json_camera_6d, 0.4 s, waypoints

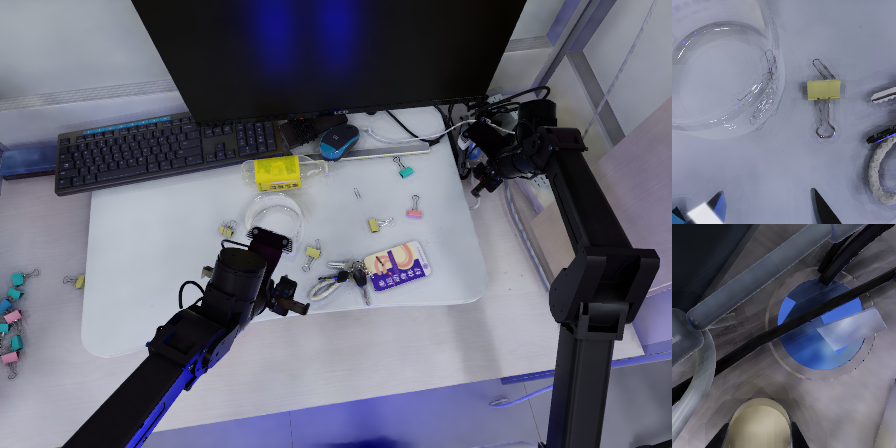R 312 -111 915, -20 4 98, 72 -67 18, 29. L -106 85 719, 22 -21 95, 93 34 -14, 43. Camera 814, 0 -40 -92
{"right": {"position": [0.312, -0.111, 0.915], "rotation": [-0.661, -0.743, -0.106, 0.722, -0.668, 0.180], "gripper": 0.029}, "left": {"position": [-0.106, 0.085, 0.719], "rotation": [0.295, -0.915, -0.274, 0.930, 0.341, -0.138], "gripper": 0.043}}

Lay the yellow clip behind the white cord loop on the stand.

{"right": {"position": [0.309, -0.088, 0.899], "rotation": [-0.827, -0.540, -0.158, 0.511, -0.838, 0.191], "gripper": 0.022}, "left": {"position": [-0.056, 0.072, 0.737], "rotation": [0.219, -0.913, -0.344, 0.956, 0.272, -0.113], "gripper": 0.044}}
